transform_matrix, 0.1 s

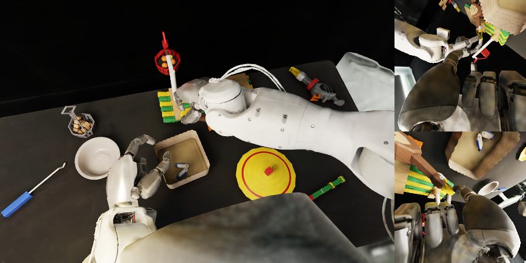R 548 2 104, 1 20 -98, -100 7 0, 13, tips -50 -80 196, -48 -102 197, -28 -75 100, -8 -78 94, 10 -86 82. L 424 76 184, 57 -71 -42, 78 63 0, 36, tips -48 74 196, -47 118 196, -26 77 97, -6 80 93, 13 86 84. Camera 180 34 788, 41 -8 -91, -20 -98 0
right matrix: -0.065 -0.998 0.012 0.548 -0.977 0.067 0.205 0.002 -0.205 0.001 -0.979 0.104; gripper: 0.013; thumb: -0.050 -0.080 0.196; index: -0.048 -0.102 0.197; middle: -0.028 -0.075 0.100; ring: -0.008 -0.078 0.094; little: 0.010 -0.086 0.082
left matrix: -0.261 0.778 0.571 0.424 0.324 0.628 -0.708 0.076 -0.909 0.000 -0.416 0.184; gripper: 0.036; thumb: -0.048 0.074 0.196; index: -0.047 0.118 0.196; middle: -0.026 0.077 0.097; ring: -0.006 0.080 0.093; little: 0.013 0.086 0.084

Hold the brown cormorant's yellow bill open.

right matrix: -0.071 -0.997 0.025 0.549 -0.941 0.075 0.330 0.000 -0.331 0.000 -0.944 0.108; gripper: 0.000
left gripper: 0.038
